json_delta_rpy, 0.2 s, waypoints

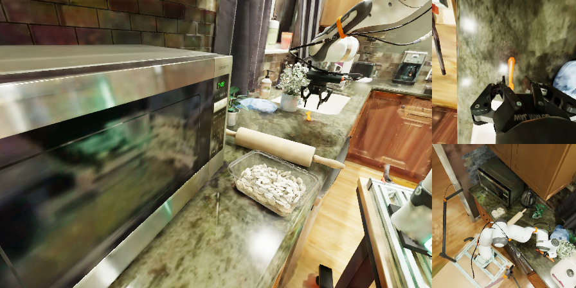R 369 -478 282, 2 -3 -100, 100 5 1, 55. Camera 386 642 567, 35 -81 -46, -90 -43 7

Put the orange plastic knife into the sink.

{"arm": {"position": {"x": -4.7, "y": 7.4, "z": -0.8}, "rotation": {"roll": 1.3, "pitch": 0.6, "yaw": 0.1}, "grip": 0.62}}
